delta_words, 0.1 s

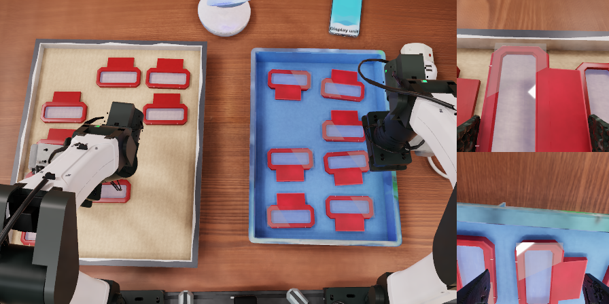R 279 831 260, -2 100 -2, 6 -1 -100, 64. L -328 816 206, -78 63 1, 2 1 100, 70. Camera 888, -1 95 30, 100 1 0

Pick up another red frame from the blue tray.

R left 1 down 21 near 5 tipaway 0 close 1 L left 2 down 11 near 7 tipaway 0 close 15
